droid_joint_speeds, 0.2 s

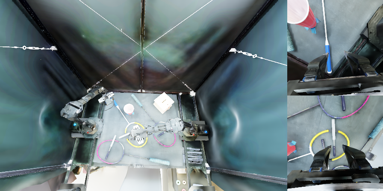R joints 10 35 -28 -2 97 171, -73 -8 115, 9 -27 -96, -94 -34 1, 38. L joints 67 -4 32 -17 72 126, 231 311 116, -26 -20 -94, -60 80 0, 52. Camera -234 -14 1242, 45 -1 -89, 2 -100 2

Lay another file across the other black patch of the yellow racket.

done
